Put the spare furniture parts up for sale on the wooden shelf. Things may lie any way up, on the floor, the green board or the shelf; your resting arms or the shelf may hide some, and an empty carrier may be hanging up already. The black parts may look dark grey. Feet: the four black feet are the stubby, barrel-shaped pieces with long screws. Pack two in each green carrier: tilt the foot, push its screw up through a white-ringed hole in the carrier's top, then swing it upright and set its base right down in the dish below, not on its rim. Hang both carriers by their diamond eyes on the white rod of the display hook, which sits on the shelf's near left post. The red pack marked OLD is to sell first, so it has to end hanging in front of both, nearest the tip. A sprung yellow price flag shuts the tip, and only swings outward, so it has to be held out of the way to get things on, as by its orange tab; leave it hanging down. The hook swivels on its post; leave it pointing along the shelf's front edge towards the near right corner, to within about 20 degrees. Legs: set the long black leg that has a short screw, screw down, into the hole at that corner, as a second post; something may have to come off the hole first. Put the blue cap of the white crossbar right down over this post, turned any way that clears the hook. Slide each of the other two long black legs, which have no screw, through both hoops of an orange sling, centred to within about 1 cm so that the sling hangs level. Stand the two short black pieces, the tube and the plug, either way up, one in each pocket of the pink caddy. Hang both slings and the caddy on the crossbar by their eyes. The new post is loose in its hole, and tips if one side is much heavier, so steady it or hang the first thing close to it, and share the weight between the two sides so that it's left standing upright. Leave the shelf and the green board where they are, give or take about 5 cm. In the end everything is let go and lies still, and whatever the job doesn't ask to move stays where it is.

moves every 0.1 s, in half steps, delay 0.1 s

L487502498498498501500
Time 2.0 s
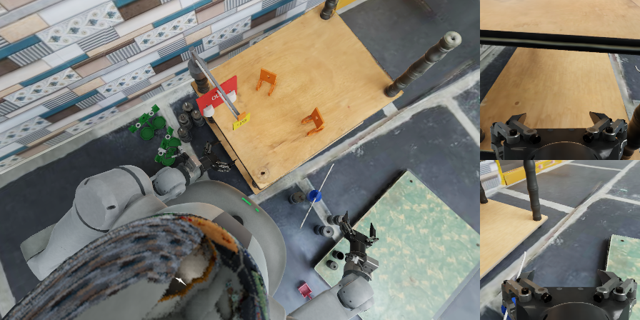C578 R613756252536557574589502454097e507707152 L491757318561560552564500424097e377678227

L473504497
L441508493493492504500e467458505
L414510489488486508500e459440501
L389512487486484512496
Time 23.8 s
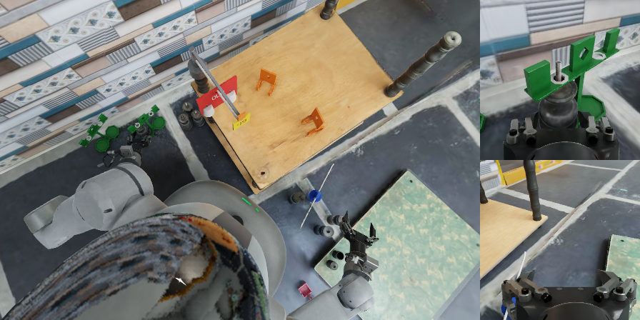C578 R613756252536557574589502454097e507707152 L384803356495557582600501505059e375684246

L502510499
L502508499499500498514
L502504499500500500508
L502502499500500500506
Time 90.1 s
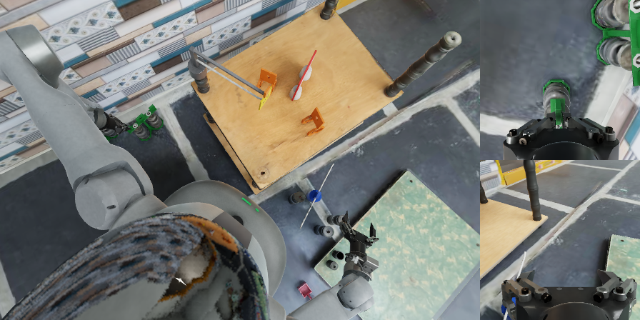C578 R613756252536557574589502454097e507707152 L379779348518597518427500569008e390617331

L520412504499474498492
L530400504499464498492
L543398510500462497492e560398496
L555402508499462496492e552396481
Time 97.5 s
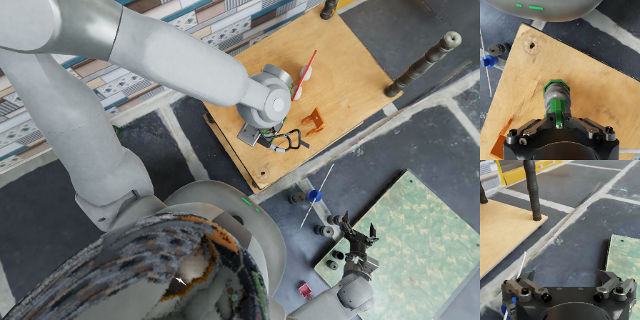C578 R613756252536557574589502454097e507707152 L519685315513597519416501554008e439555310

L479522503506504500492
L495506504
hold
L504498505
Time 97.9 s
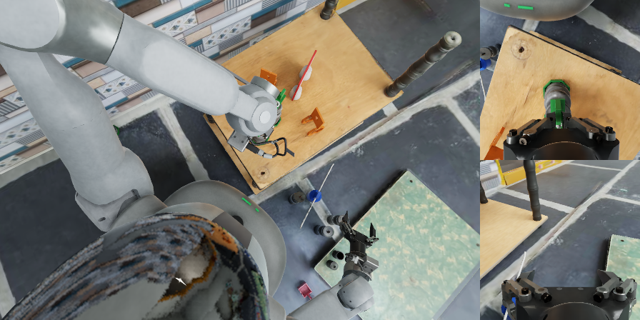C578 R613756252536557574589502454097e507707152 L516690315513597521417499556008e439556311

L504498505
L505498503
L505498503
L504498505
L504498505
L505498503
L505498503
L504498505
L504498505
L505498503
R494488508502498499500 L505498503
R487476516503494500500 L505498503
R467448536508486501500e523486465 L505496503
R455424552513478497500e533482456 L505496503
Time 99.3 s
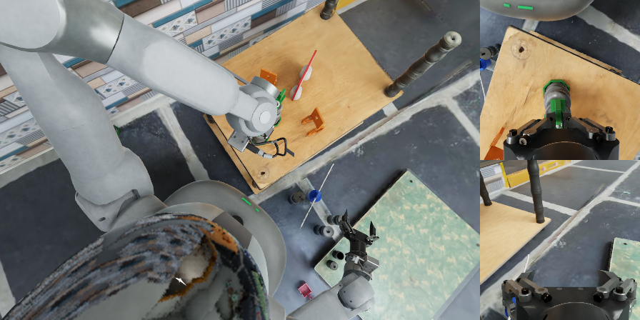C578 R611752254534555576590504457097e508707151 L516690315513597521417499556008e439556311

R444406564516468494500 L503498503
R436392573520464496500 L503498503
R438388575522462495500 L504498502
R438386575522462495500e564496492 L504498502
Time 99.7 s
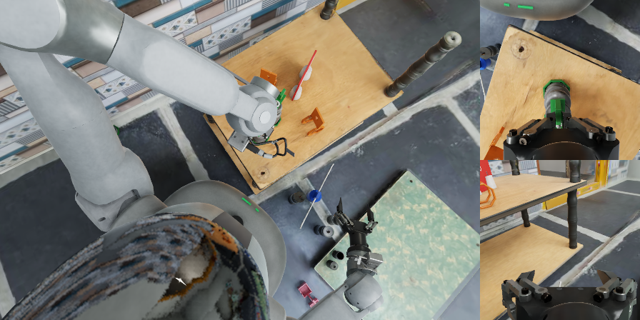C578 R599733268517544588597506478097e515705146 L516690315513597521417499555008e439556311

R439390573522464495500e572500501 L503498503
R436390573522462495500 L503498503
R435392572520462496500 L504498502
R438394569520464496500 L504498502
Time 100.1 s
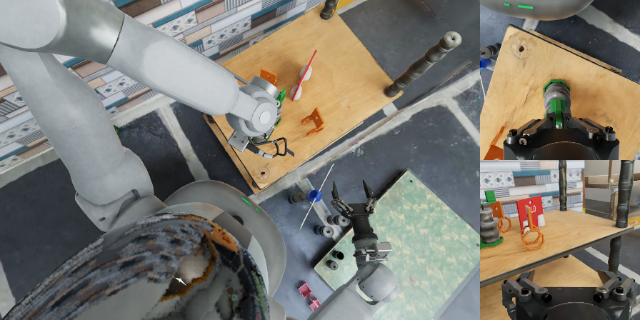C578 R586710283493529596600505506097e528706148 L516690315513597521417499555008e439556311

R446414560516472497500 L503498503
R456432551511478498500 L503498503
R468454533507486499500 L504498502
R480472520504492499500 L504498502
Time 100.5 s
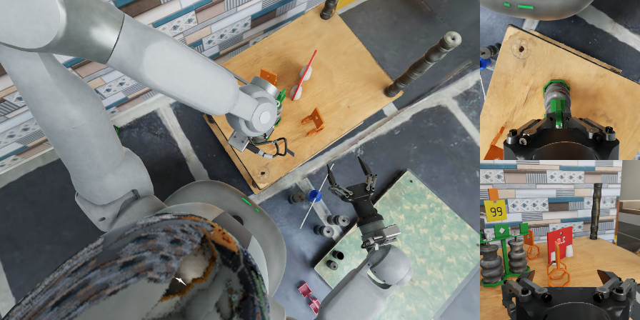C578 R576692294476518595597501525097e540707155 L516690315513597521417499555008e439556311

R489490509e516494497 L503498503
R495496504e512494492 L503498503
L504498502
L504498502
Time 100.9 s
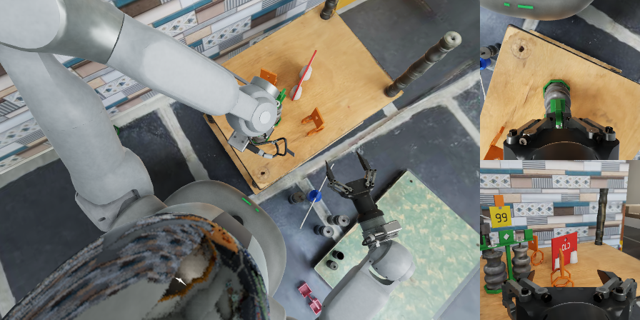C578 R574690296473517595596501527097e543707157 L516690315513597521417499555008e438556311

L503498503
L503498503
L504498502
L504498502
L503498503
L503498503
L504498502
L504498502
L503498503
L497496508500502497492
L490496513502504496492
L480498517
L475498516
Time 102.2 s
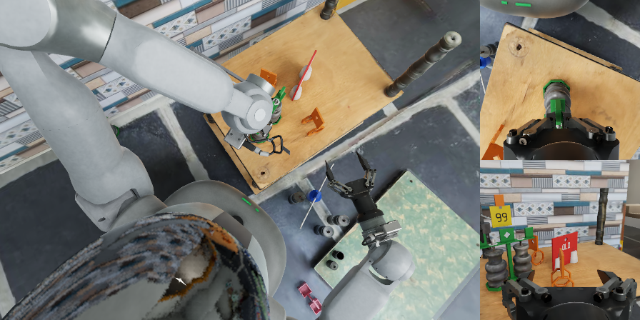C578 R574690296473517595596501527097e543707156 L514689317515596522418500557008e435557311

L474498519
L476498518
L479496515
L484494512
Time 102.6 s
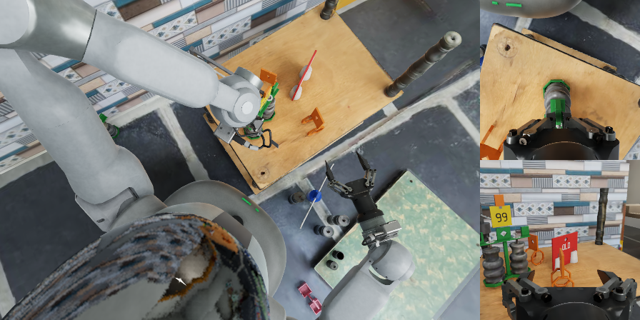C578 R574690296473517595596501527097e543707156 L509689320515596521418500557008e429558312

L492490509
L498488504
L504488502
L509488498
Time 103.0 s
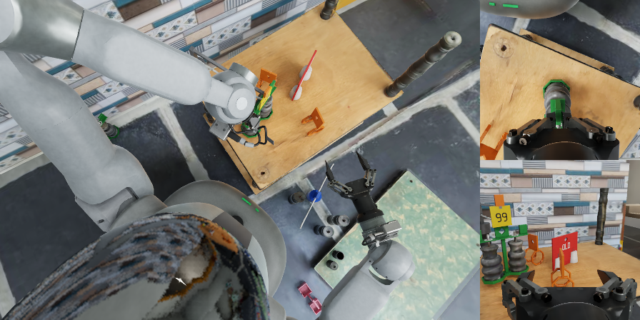C578 R574690296473517595596501527097e543707156 L507688321515597521418500557008e426558311

L516486494
L520486493
L522486492
L522486492
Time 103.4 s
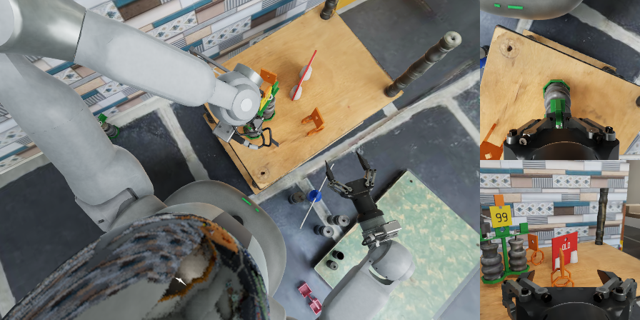C578 R574690296473517595596501527097e543707156 L510686319515597521418500557008e427557310

L519480494
L516472497
L511466501
L508466503
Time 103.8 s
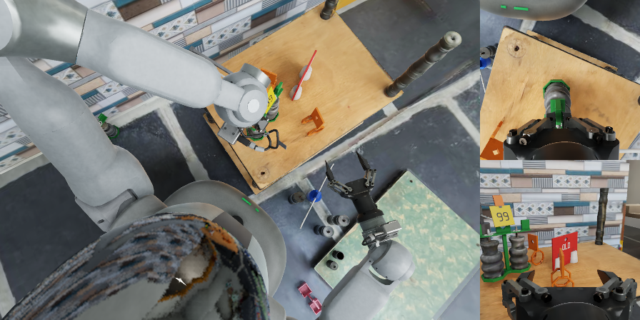C578 R574690296473517595596501527097e543707156 L512682317515597521418500557008e428555308

L507478505
L505490503
L503496503e494506508
L503496503
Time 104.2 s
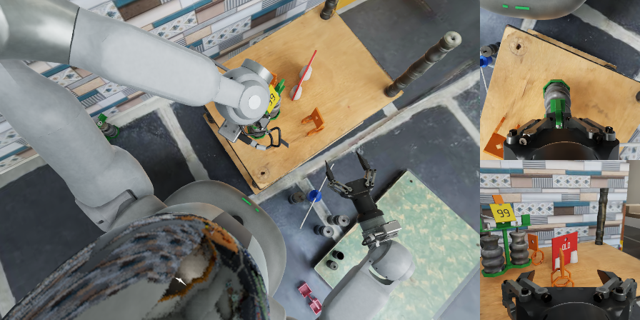C578 R574690296473517595596501527097e543707156 L512679318515597521418500557008e427555307

L504496502
L504496502
L503496503
L503496503
L503498503
L503498503
L503496503
L503496503
L503498503
L497496508502498499492
L490496513
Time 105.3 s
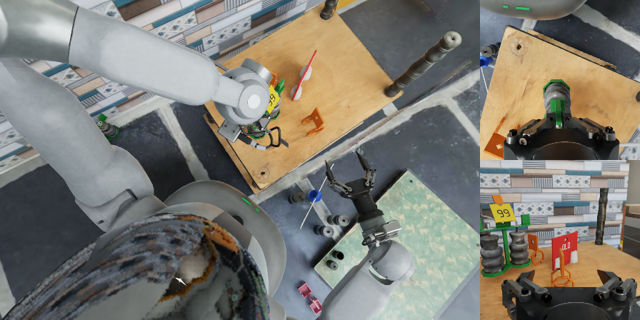C578 R574690296473517595596501527097e543707156 L512679318515597521418500557008e426555308

L487498516
L488502513
L488502510
L489502509
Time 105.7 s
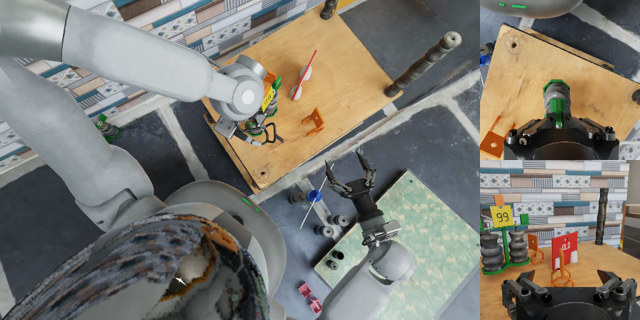C578 R574690296473517595596501527097e543707156 L510679320515596522417500556008e423556308

L491504508
L489504509
L494502505
hold
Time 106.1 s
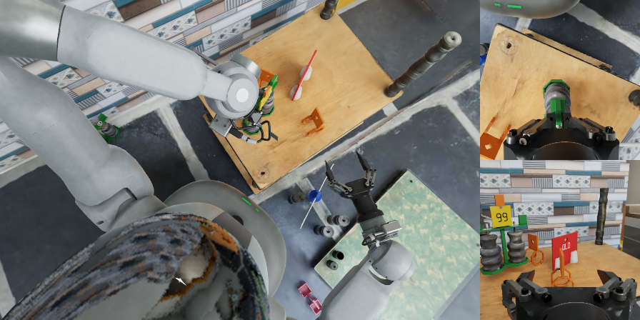C578 R574690296473517595596501527097e543707156 L508680321515596522417500556008e421557309

hold
L503498503
L503498503
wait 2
L491502508501498502492
L480508514
L461506525
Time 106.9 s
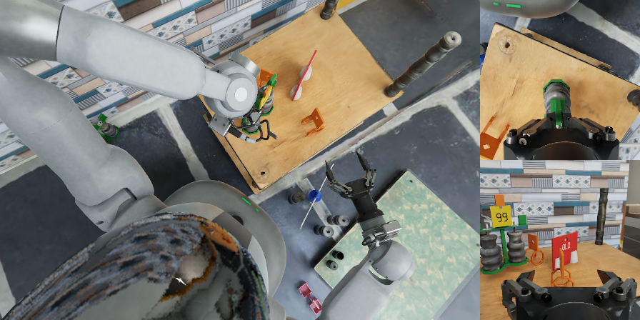C578 R574690296473517595596501527097e543707156 L507681322515596522417500556008e419558309

L446502533
L440500538
L440502538
L442502537
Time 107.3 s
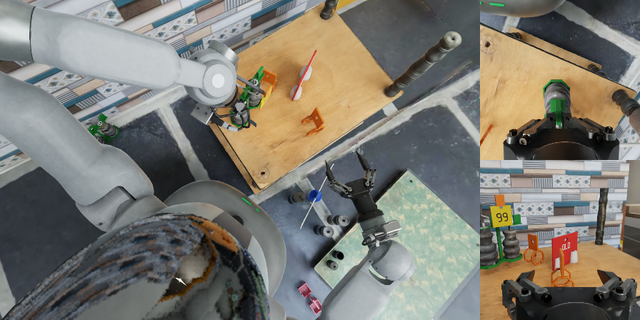C578 R574690296473517595596501527097e543707156 L498681329515596522417499556008e409562309

L441500535
L443500535e423552493
L449500533e433550492
L467500520
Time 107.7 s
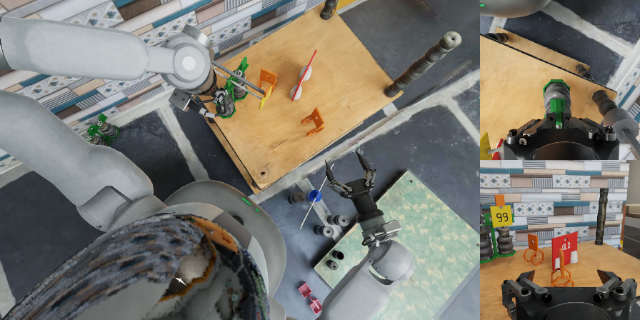C578 R574690296473517595596501527097e543707156 L485681337514596522417499556008e392572308

L473498521
L473498521
L474498519
L479498515
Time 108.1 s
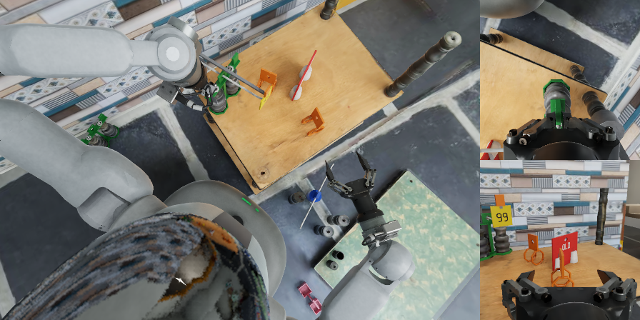C578 R574690296473517595596501527097e543707156 L479681340514596522417500556008e385577306

L482500513
L489500509
L491502508e497494490
L489504509e498492489
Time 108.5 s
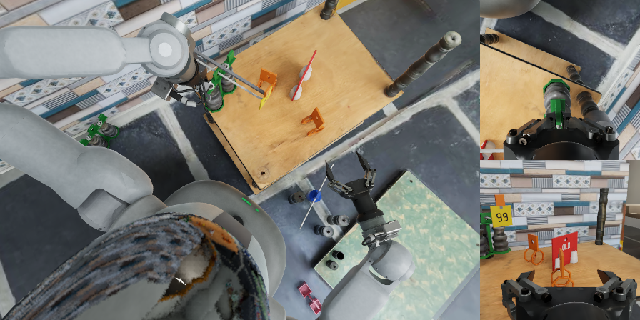C578 R574690296473517595596501527097e543707156 L476681343514596522417500556008e382579304

L488504510
L488504510
L492502507500500500518
L497500503500500500518
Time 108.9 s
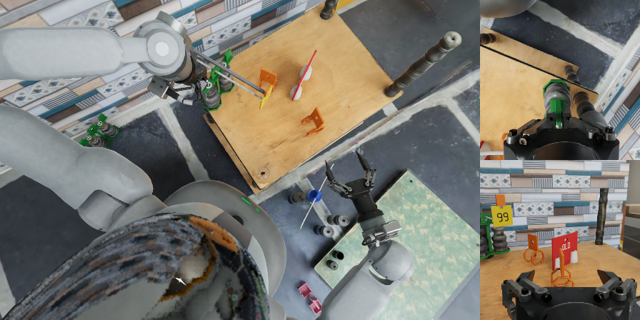C578 R574690296473517595596501527097e543707156 L474682344514596522417499556009e381579303

L500500500500500500515
L500502500500500500505
hold
hold
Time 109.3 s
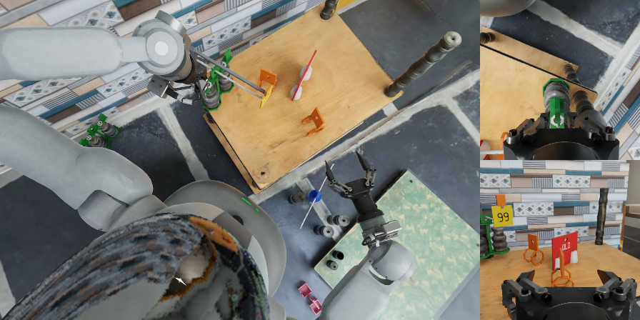C578 R574690296473517595596501527097e543707156 L474682345514596523417499556024e381579303

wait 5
L499488496
L496474493
L491452489
L490440488
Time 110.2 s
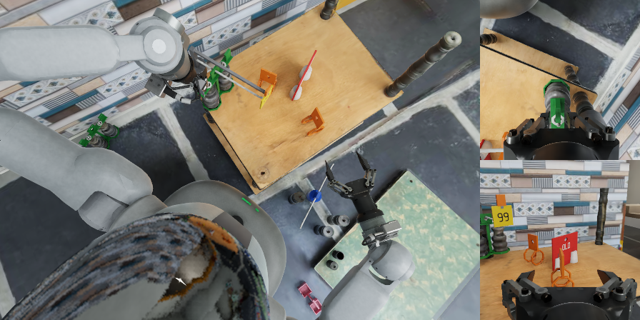C578 R574690296473517595596501527097e543707156 L473679343514597522417500556024e380578300

L476454494503496500500
L465474496503494500500e483486443
L440508488501492502500e468508441
L423530487503492503500
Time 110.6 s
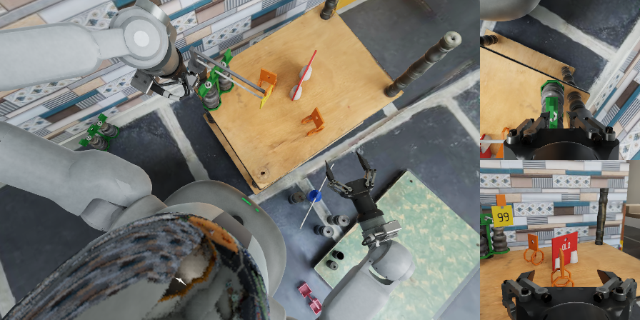C578 R574690296473517595596501527097e543707156 L467672342514596524415499553024e377575289

L406554483501494502500
L398564482501494502500
L401570480498492501500e480502403
L402568481498492501500
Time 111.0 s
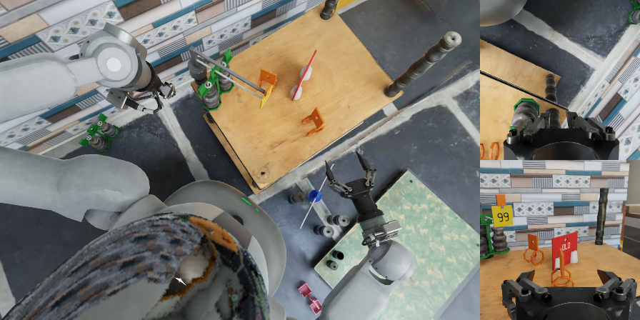C578 R574690296473517595596501527097e543707156 L448682340511596527413496549024e367582273

L397566481497492500500
L395568476496492498500e497506413
L384564476499490498500
L381558475499490498500
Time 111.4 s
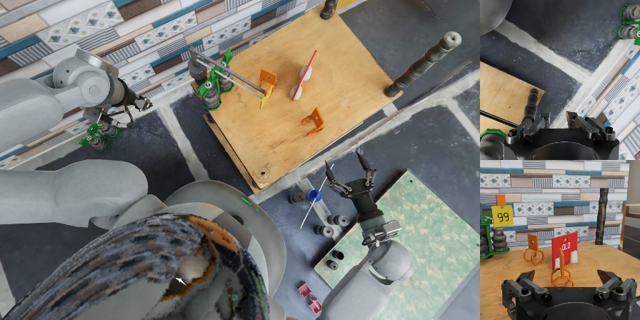C578 R574690296473517595596501527097e543707156 L426696337510596528411496546024e366582256

L377548471497490497505e528476428
L373542469497492497505e548440451
L361540464498496501505
L365538463
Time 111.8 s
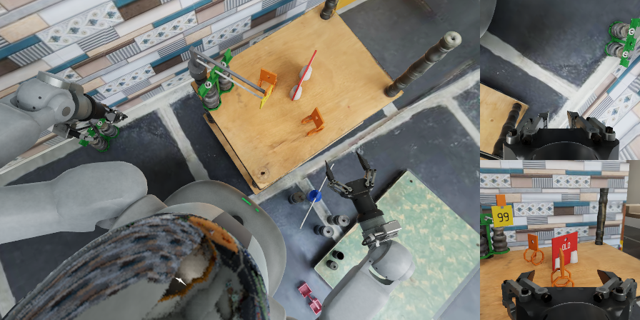C578 R574690296473517595596501527097e543707156 L402705332511595528410498544028e370580242

L368542463503500500500e523470499
L369546467504502502500e513474518
L365556463501500507500
L372560473504500507500
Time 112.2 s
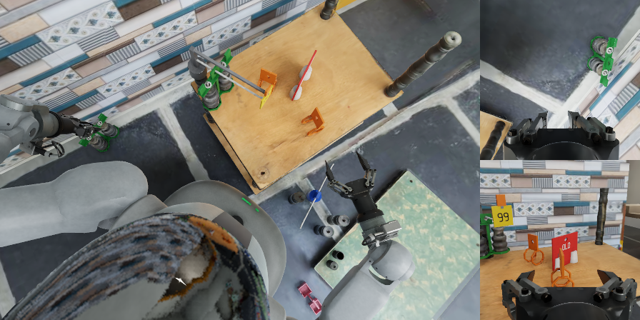C578 R574690296473517595596501527097e543707156 L380713326512595529411497546030e373576240

L376564485503498503506
L374568495501496504506e462540548
L373570506498498504506e459546566
L373574506
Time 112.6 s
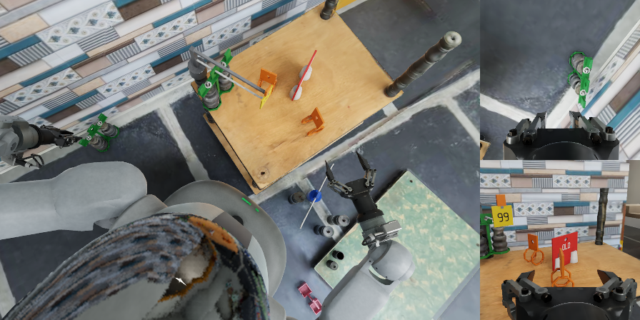C578 R574690296473517595596501527097e543707156 L353728323509595531412493546035e366585247

L377574513494502500500
L384576515490506498500e464578584
L406568520492506499500e474570583
L426560516493504501500
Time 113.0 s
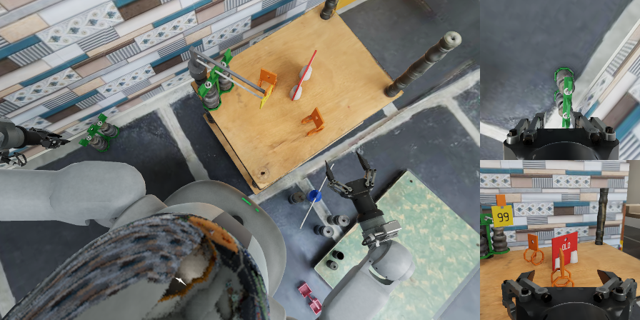C578 R574690296473517595596501527097e543707156 L332744325513596525414498550037e358600262

L459560514496504501500
L483562517497502500500
L499566517
L503566519
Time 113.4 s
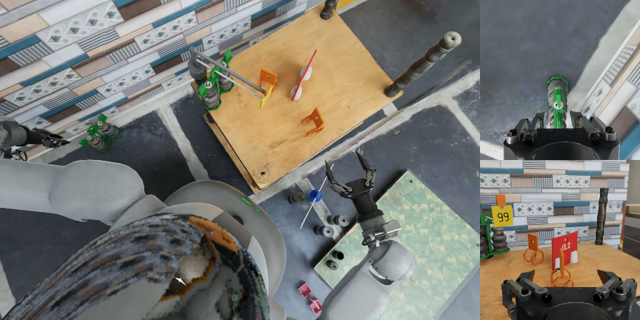C578 R574690296473517595596501527097e543707156 L326757328514597521415501553037e355612272

L502552514e500538531
L501536510e502524527
L494516502
L496504501
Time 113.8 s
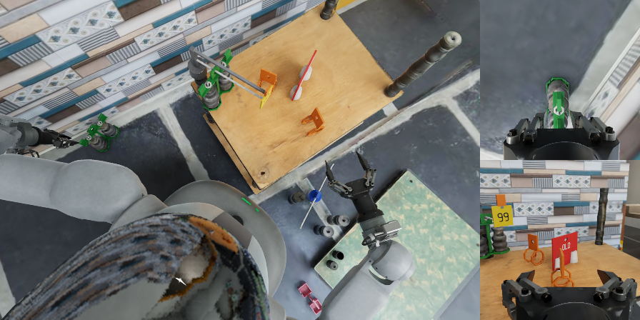C578 R574690296473517595596501527097e543707156 L328767330514597521415501553037e355620277

L495500504
L498500504
L498500504
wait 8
L503522503
L504540505
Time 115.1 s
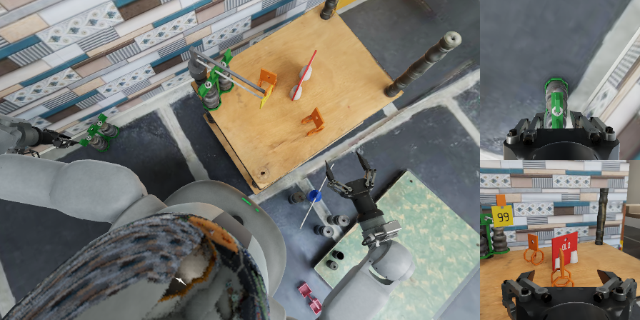C578 R574690296473517595596501527097e543707156 L327768331514597522415500552037e355621278

L505542506
L500534506
L498518501
L498514501
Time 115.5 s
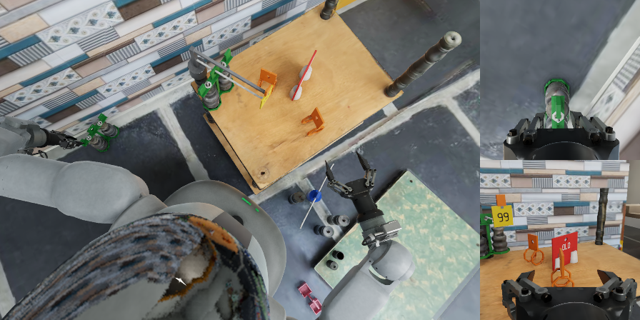C578 R574690296473517595596501527097e543707156 L328775332514597522415501552037e355628279

L498518501
L501518502
L501514502
L500514503
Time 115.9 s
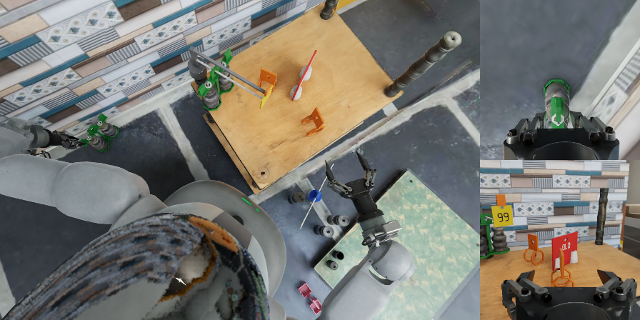C578 R574690296473517595596501527097e543707156 L328778332514597522415501552037e355631280

L500514503
L500514500
L500510497
L499504498500500500462
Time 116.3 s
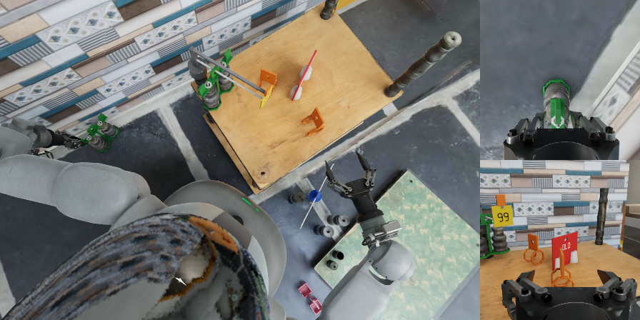C578 R574690296473517595596501527097e543707156 L329781333514596522415501552037e355633280

L497500497500500500462
L499500496498500501474
L499500496498500501493
L500500497500500500493
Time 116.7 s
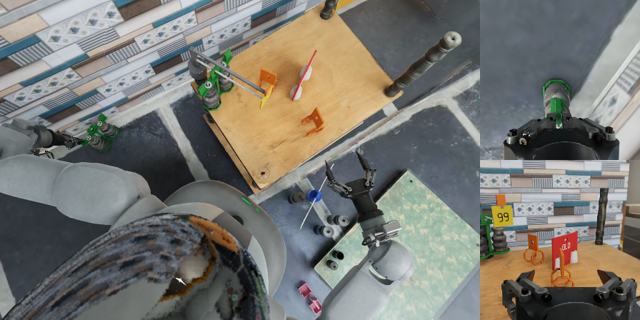C578 R574690296473517595596501527097e543707156 L329781333514597522415500552008e355634280

L500500497500500500492
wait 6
L499490498
L499482498
L507458505500496497492
L515438508499492496492
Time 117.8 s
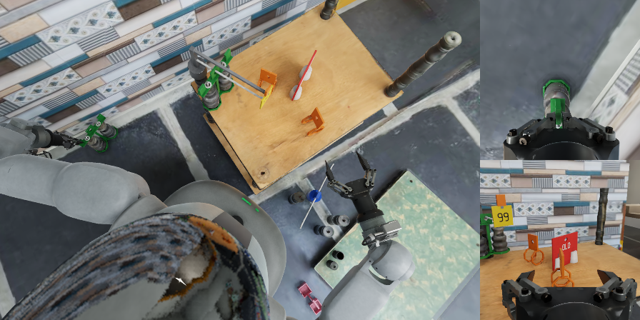C578 R574690296473517595596501527097e543707156 L328780332513597522415500553008e355632280

L537422516499490493492
L558416521499488490492
L577418531501488492492e511416498
L587422536501490492492e514422498
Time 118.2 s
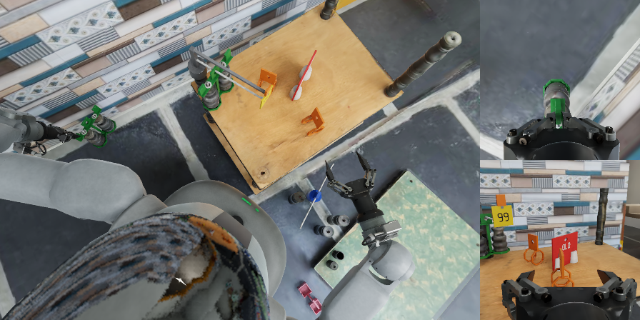C578 R574690296473517595596501527097e543707156 L335762336515596522410504544008e355616278

L595430534498492491492
L595432537499490493492
L598436540502490493492
L600438540501492492492
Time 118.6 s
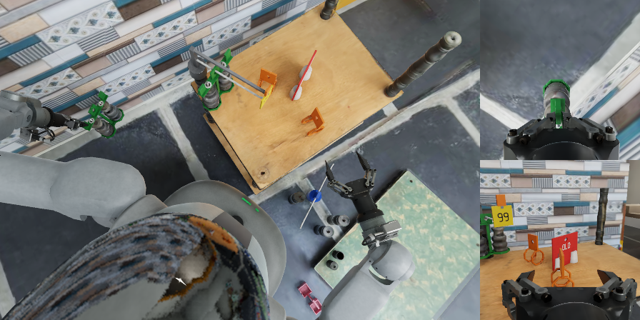C578 R574690296473517595596501527097e543707156 L352748343517596523407508536008e358602275

L600440540501492492492e516458500
L599440544502492493492e515460505
L599444539500494494492
L600444540502494493492
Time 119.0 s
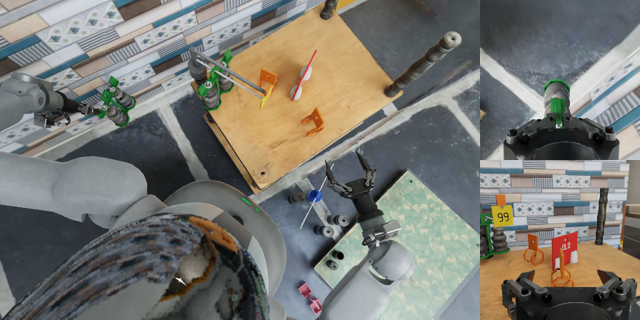C578 R574690296473517595596501527097e543707156 L368737350519595524405511530008e360595274

L599442542502494493492
L597442543502494493492e516472518
L597442546503496495492e520464530
L596446544502496496492
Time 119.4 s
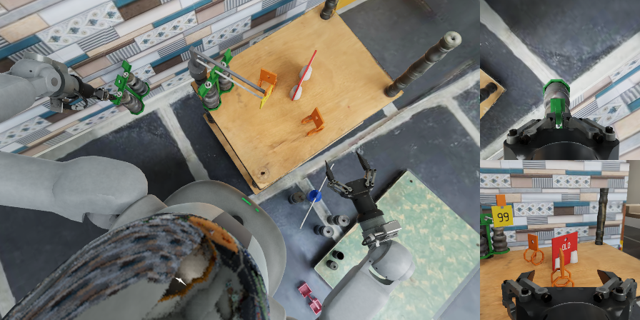C578 R574690296473517595596501527097e543707156 L389724359522594526404515524008e362591274

L599444542502496496492
L596442544502498496492e522474531
L594440546503498495492e530464541
L590440547505498496492
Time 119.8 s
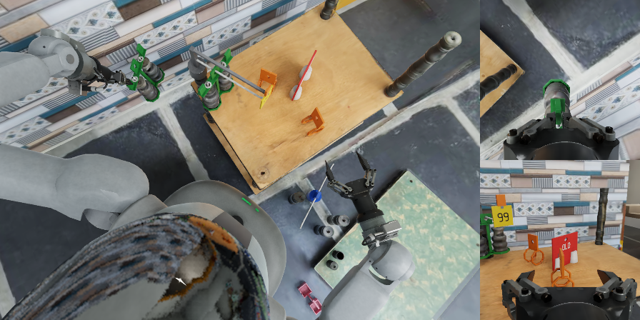C578 R574690296473517595596501527097e543707156 L408713368523593527404518520008e366587280

L589438545503498497492
L590434547503498497492e526478536
L589432548506498498492e534468539
L583432550506500498492
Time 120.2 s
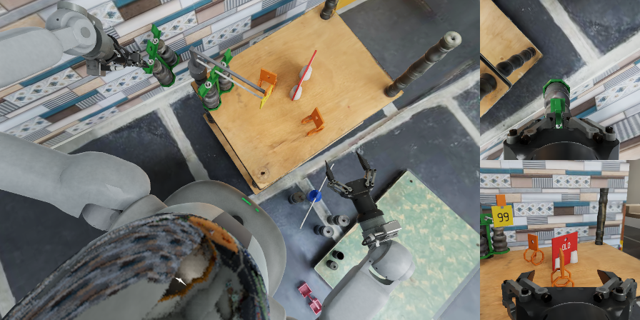C578 R574690296473517595596501527097e543707156 L426700377523593530403519518008e370583287

L583430547506500498492
L583426547507500496492e534476534
L583422545507500496492e543464532
L579422543507500499492
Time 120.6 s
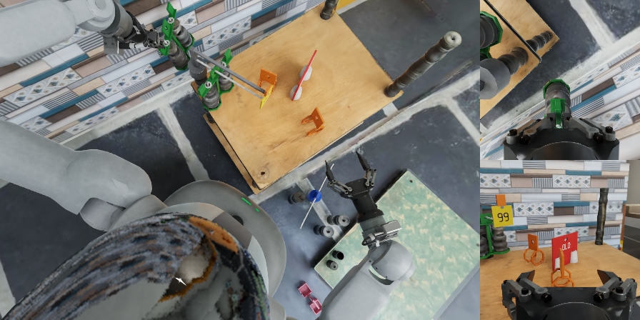C578 R574690296473517595596501527097e543707156 L440689384525591532404519518008e375580293

L579420540507500499492
L581418536506500498492
L583416526506502498492e554454514
L584414521509502498492e562446508
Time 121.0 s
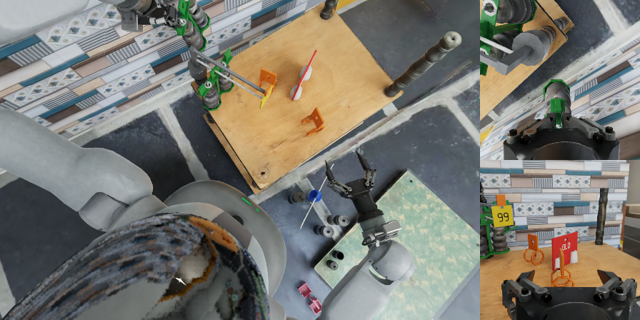C578 R574690296473517595596501527097e543707156 L457674391525590535404519518008e382575299

L550448512506500498492
L515482508
L497498505
L501496504
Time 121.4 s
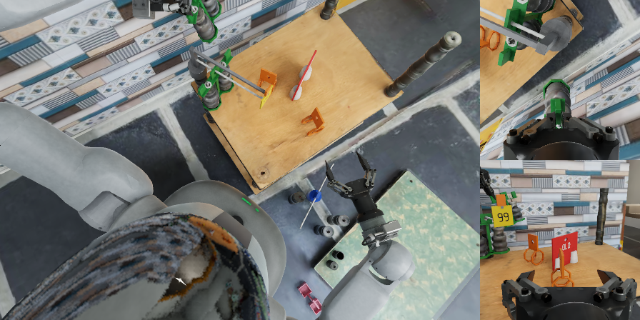C578 R574690296473517595596501527097e543707156 L467663393526589538404519520008e390568300

L501496504
L500496503
L500496503
L501496504
L501496504
L501496504
L501494504
L501494504
L501496502
L501496502
L501496502
L537466497
L571436494502500499492
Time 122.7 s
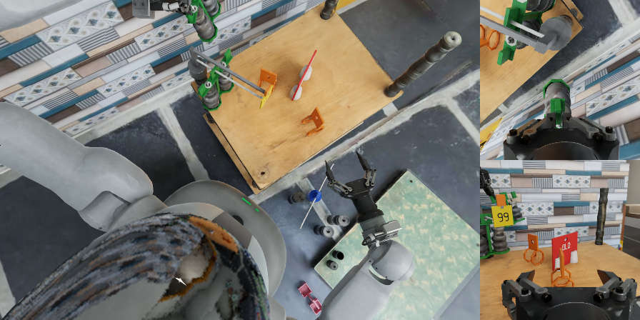C578 R574690296473517595596501527097e543707156 L468663393526589537404520519008e391567300

L592416490506502498492
L586422484
L583428474
L583428468502502499492
